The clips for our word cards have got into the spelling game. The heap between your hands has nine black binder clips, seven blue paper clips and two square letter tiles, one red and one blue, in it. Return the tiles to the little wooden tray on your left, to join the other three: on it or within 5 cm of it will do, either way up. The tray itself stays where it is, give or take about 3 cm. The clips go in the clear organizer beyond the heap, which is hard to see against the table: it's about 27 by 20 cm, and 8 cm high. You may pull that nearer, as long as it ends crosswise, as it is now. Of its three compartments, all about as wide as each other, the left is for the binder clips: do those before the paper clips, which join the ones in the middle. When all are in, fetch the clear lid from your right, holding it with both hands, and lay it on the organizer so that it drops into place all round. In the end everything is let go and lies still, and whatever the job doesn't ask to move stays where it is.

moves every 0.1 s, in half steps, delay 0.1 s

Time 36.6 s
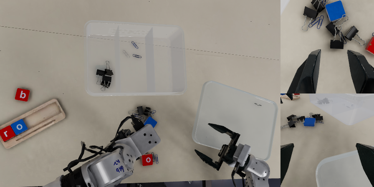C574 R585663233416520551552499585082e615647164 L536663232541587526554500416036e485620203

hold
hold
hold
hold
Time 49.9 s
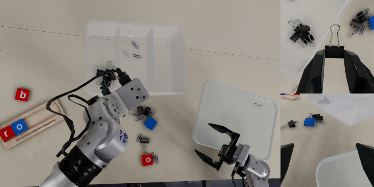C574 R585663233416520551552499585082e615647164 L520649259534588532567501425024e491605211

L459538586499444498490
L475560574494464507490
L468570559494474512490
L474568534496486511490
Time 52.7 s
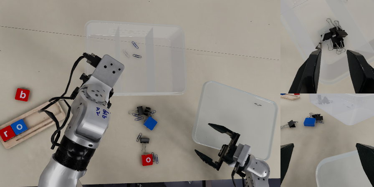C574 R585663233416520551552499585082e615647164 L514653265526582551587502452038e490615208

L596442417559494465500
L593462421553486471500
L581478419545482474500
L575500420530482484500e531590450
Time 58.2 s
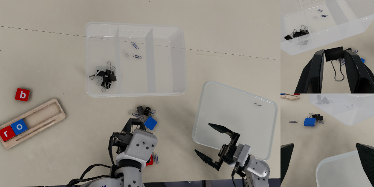C574 R585663233416520551552499585082e615647164 L530641248524554581595502470026e484629197

L413470588473496504490
L419512591460496510490
L431546588453496513490
L447586580452494516490
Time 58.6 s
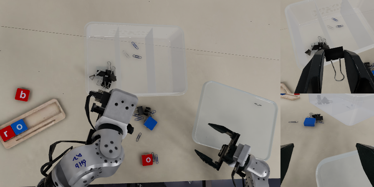C574 R585663233416520551552499585082e615647164 L519639264524567570595499468026e487620205

L456604572454492520490
L466606558464492517490
L466598549476492516490
L468580535488494512490
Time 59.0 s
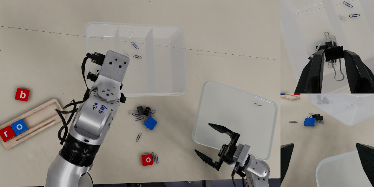C574 R585663233416520551552499585082e615647164 L518656275519583552595497470026e498615214

L473562528496496511490
L486532518502496508490
L497510512503498505490
L500494509504500505514
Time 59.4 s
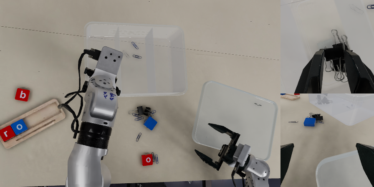C574 R585663233416520551552499585082e615647164 L516665278517585550596498471026e505616217

L498494505502500504508
L496492506502500504505
L494494505
L494494505
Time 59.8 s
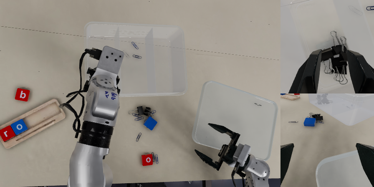C574 R585663233416520551552499585082e615647164 L517665278516585550596498472033e506615217

L495492504
L497494504
L498496501
hold
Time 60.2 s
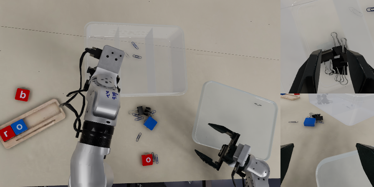C574 R585663233416520551552499585082e615647164 L516664278515585551596500471033e506615217

hold
hold
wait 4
L505476496
L506450490
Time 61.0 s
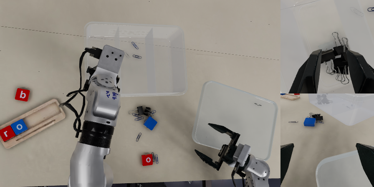C574 R585663233416520551552499585082e615647164 L516663278514585551596502472033e503615216

L511420473511500495500
L514408456520502491500
L536408426538510482508
L557408409551518478508
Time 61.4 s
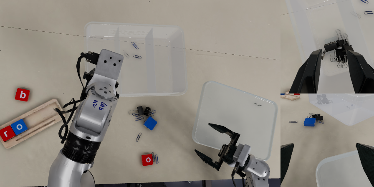C574 R585663233416520551552499585082e615647164 L514652271513580559596503474036e494618211

L586436406551528476500
L606458415544536477500
L611502421524536484500
L604530426510534493500
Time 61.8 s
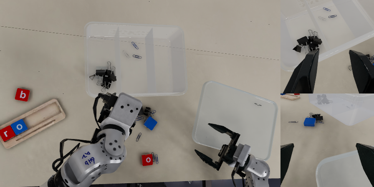C574 R585663233416520551552499585082e615647164 L533648253537561570588500453041e489631201

L593560434490526507500
L584584434475522516500
L565582445470518521500
L548578451467514520500
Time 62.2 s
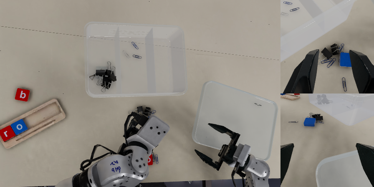C574 R585663233416520551552499585082e615647164 L546657244540570560582502443041e494636201

L521550470477506513500
L509526482486502504500
L503510492
L504504494
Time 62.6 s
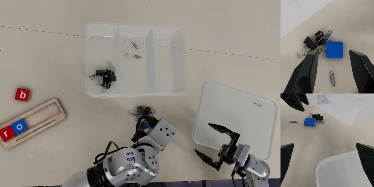C574 R585663233416520551552499585082e615647164 L549663241537577553580502441041e498638203

L504504494
L504504494
L504504494
L503502496
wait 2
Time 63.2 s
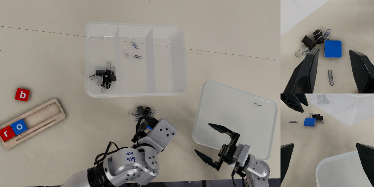C574 R585663233416520551552499585082e615647164 L549664241538577552580501440041e499638203

hold
L505524506
L510548513500496500500
L504556518504494503500
L500552513504496505500
L498532510504498505500
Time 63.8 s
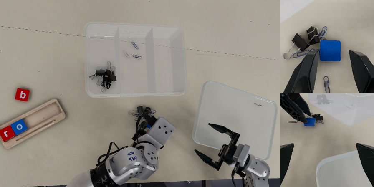C574 R585663233416520551552499585082e615647164 L551673242537578551581499442041e500641201

L501518506
L500506504503500501460
L499502503503500501460
L498502501503500501471
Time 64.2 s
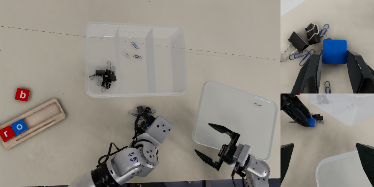C574 R585663233416520551552499585082e615647164 L551674242538577551581499442030e500642200

L496502502504500503471
L496500502502500504471
L496482502
L497462499
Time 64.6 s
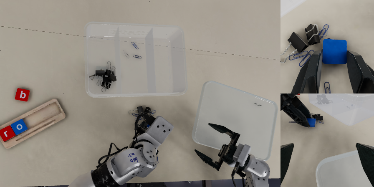C574 R585663233416520551552499585082e615647164 L550673242535578552582502442030e500641201

L497434499
L495416498
L485424496
L480440494
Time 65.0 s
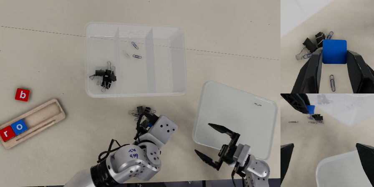C574 R585663233416520551552499585082e615647164 L548662243535577553582502443030e499637204

L487466495
L501482497
L511494495
L505494497e504504500
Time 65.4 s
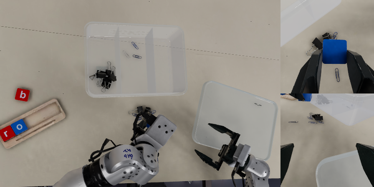C574 R585663233416520551552499585082e615647164 L546658243536577552581502442030e496633205

L504494498e505506497
L502494499e505506497
L500494500e505508497
L500494500
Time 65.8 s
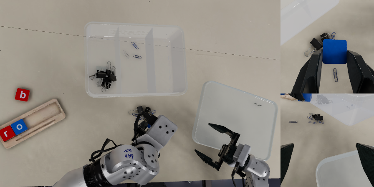C574 R585663233416520551552499585082e615647164 L547658243537577552581501442030e496633206

hold
hold
hold
L477500498501498497490
L453500498505494496490
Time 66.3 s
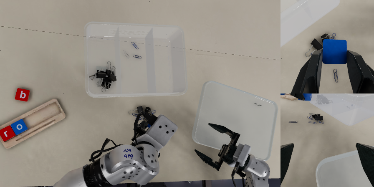C574 R585663233416520551552499585082e615647164 L545658242537577552582500442030e494633203

L418498499513490494490
L396492505519488493490
L380488508520486495490
L378484513522486494490
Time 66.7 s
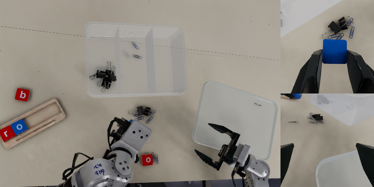C574 R585663233416520551552499585082e615647164 L528660240536574557585498448030e484633191

L377486516518486496490
L375486521517484499490
L374488524510486502490
L370494524504486505490
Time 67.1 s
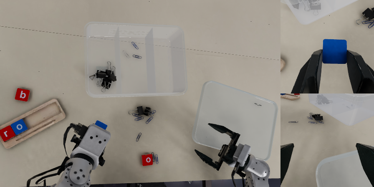C574 R585663233416520551552499585082e615647164 L507661240533571563590497456030e475628178

L367500523499486507490
L365506519494484510490
L371514517490486511490
L377524512488488512490
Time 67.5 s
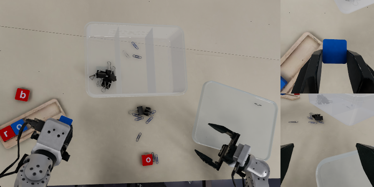C574 R585663233416520551552499585082e615647164 L486661243527574562593497463030e472622175

L411540504491492509490
L439554498495494509490
L468548498496498506490
L479536499499500507490
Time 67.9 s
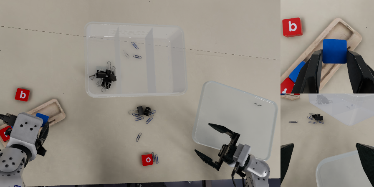C574 R585663233416520551552499585082e615647164 L476669244523576560594497467030e473622177

L484518499499500507514
L487510495499500507511
L488502497499500507509
L488500499
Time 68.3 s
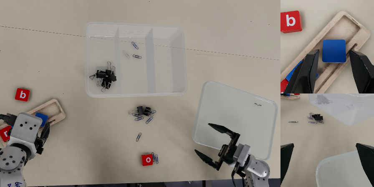C574 R585663233416520551552499585082e615647164 L475671244523576560594498467040e473623178

L489502496
L490500498
L490500498
L493498499
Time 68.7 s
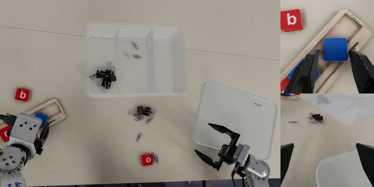C574 R585663233416520551552499585082e615647164 L474672244522577560594499467040e473623178

L496500500
hold
hold
hold
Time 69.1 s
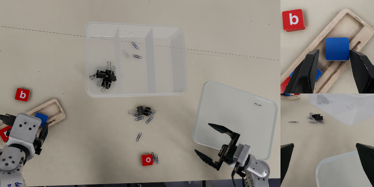C574 R585663233416520551552499585082e615647164 L474671244520577560594501467040e473621177

hold
L508474498
L514450496
L552438484498516496500
L589440473498532496500
L619464461498548496500
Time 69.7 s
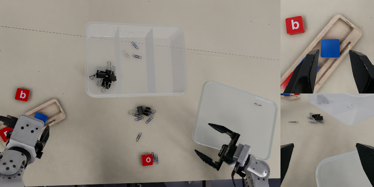C574 R585663233416520551552499585082e615647164 L479663241524579557591502459040e472618176

L631482458498556496500
L633496455497560499500
L632502451496560500500
L631508445494560501500
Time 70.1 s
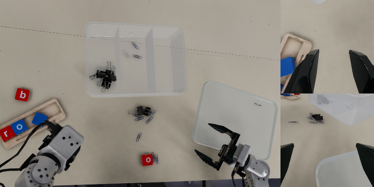C574 R585663233416520551552499585082e615647164 L502660235543579545571502430040e471615177

L626514443495558503500
L624520439494558505500
L621524438492556506500
L618526435491556509500
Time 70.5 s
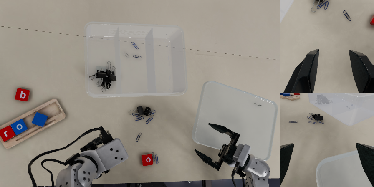C574 R585663233416520551552499585082e615647164 L529661226556579525537502407040e476620187

L612528434491554509500
L590526442494546510500
L569524454494536510500
L534518473494520507500
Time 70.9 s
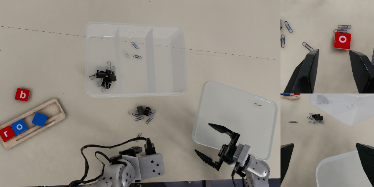C574 R585663233416520551552499585082e615647164 L545663218558581509513501401040e482626197

L511512486495508504500
L500506496
L503502496
L503502496
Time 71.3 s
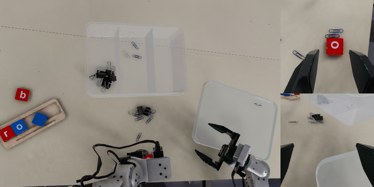C574 R585663233416520551552499585082e615647164 L546664217557582506510500401040e485627200

L505500496
L503500496
hold
hold
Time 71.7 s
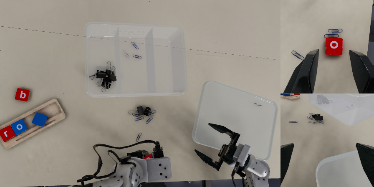C574 R585663233416520551552499585082e615647164 L546665217557582505510500400040e486628200

L510522498
L519546498
L516556501
L507554501
L501534502
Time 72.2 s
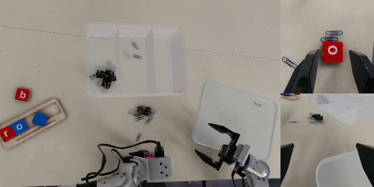C574 R585663233416520551552499585082e615647164 L549672216557582505510499400040e487630200

L503518501
L501506502502500499460
L500502500502500499460
L500502500502500499472
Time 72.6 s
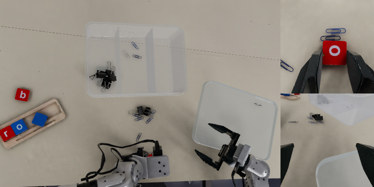C574 R585663233416520551552499585082e615647164 L549674216557582505509500400030e487631199

L500502500500500500472
L499502498500500500472
L497482499
L497462499
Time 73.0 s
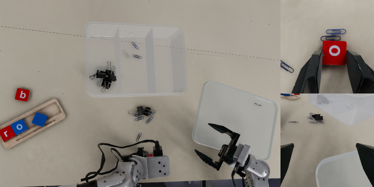C574 R585663233416520551552499585082e615647164 L549674217557582506509501400030e487631200

L496434500
L492418502
L482426504
L478440504
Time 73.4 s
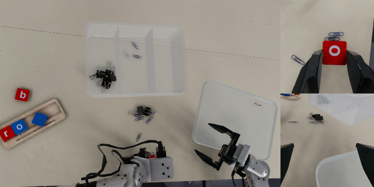C574 R585663233416520551552499585082e615647164 L547662218556582507510502400030e486627201

L485466501
L497482499
L502494499
L502496499
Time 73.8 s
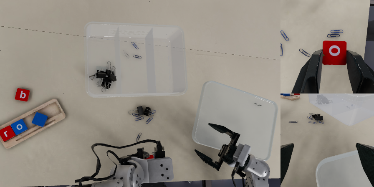C574 R585663233416520551552499585082e615647164 L545659218556582506510501400030e485624202

L501496502
L501496502
L501496502
hold
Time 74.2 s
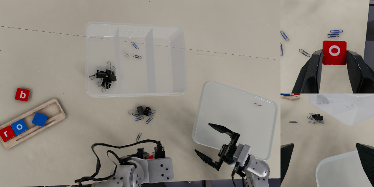C574 R585663233416520551552499585082e615647164 L545658218557582506509501400030e484623201

hold
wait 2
L475500499500494500490
L451500499500488500490
L417500497502480499490
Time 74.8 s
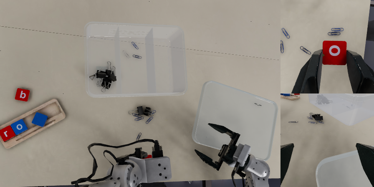C574 R585663233416520551552499585082e615647164 L540659218555583507514499401030e481620196

L401494501503478496490
L391492518506478495490
L398488537512480492490
L401490562514482493490
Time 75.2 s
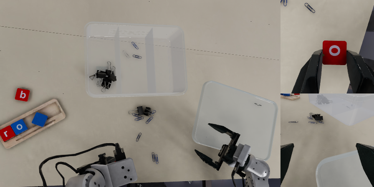C574 R585663233416520551552499585082e615647164 L517661218554583515532496405030e472609181

L402490578514482496490
L404496592510484498490
L401510589504482500490
L402522586499482503490
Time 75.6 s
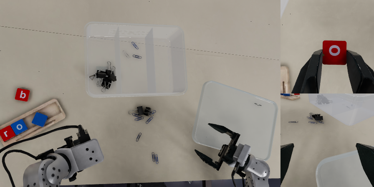C574 R585663233416520551552499585082e615647164 L504658233556579525540501408030e472609181

L397530582494480507490
L400532578493482508490
L401538571493482508490
L421552539493488508490
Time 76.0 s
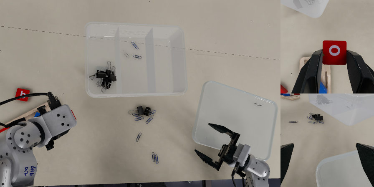C574 R585663233416520551552499585082e615647164 L490661250554578531548501413030e476618191

L442566512493492508490
L463558493494496505490
L480542494495498504490
L486522493498500505514
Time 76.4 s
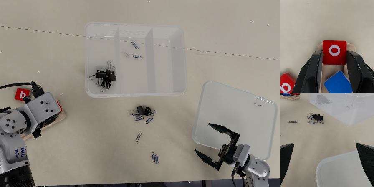C574 R585663233416520551552499585082e615647164 L484671252552580531552500415030e482623199

L493510494498502505511
L496504495497502504509
L496504495
L494504496
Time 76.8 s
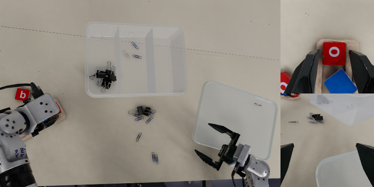C574 R585663233416520551552499585082e615647164 L483671252551580531552500414040e483623199

L498504496
hold
hold
hold
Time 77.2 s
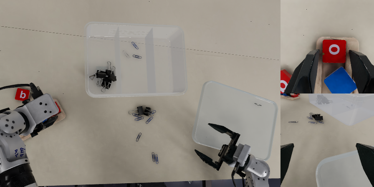C574 R585663233416520551552499585082e615647164 L483672252551581530551500414040e482623199

hold
L504478498
L510456498
L543440488499510507496
L577434486498522510500
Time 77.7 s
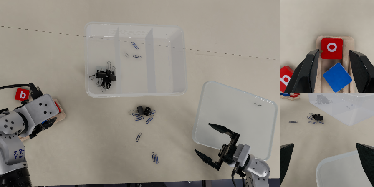C574 R585663233416520551552499585082e615647164 L484666251548583528550501413039e480620197

L608458475493536519500
L621482469491544524500
L619498470493546537500
L611502476496544544500
